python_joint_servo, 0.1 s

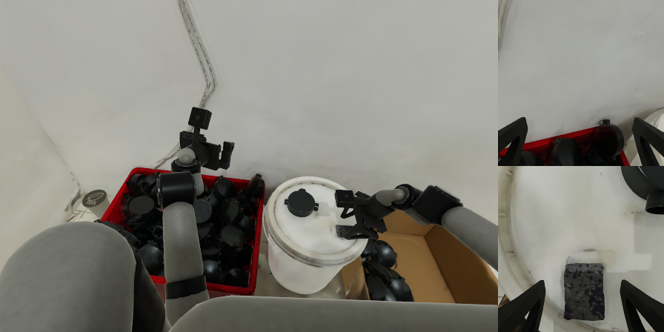R joints 2 56 -15 -115 -14 17 -69, 443 -208 351, 2 43 -90, 100 -6 0, 65. L joints 21 -6 3 -137 -24 42 -42, 580 161 526, 89 -33 -32, -35 -94 1, 89. Torso joints 221. Base. Camera 66 62 951, 71 1 -70, 3 -100 1
right.servo_j([0.031, 0.981, -0.262, -2.011, -0.250, 0.305, -1.198])
right.gripper.move(0.065)
left.servo_j([0.373, -0.100, 0.056, -2.393, -0.419, 0.738, -0.732])
left.gripper.move(0.089)
torso.move(0.221)
base.move(0.000, 0.000, 0.000)

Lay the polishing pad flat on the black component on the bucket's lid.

right.servo_j([0.032, 0.971, -0.266, -1.999, -0.258, 0.297, -1.197])
left.gripper.move(0.090)
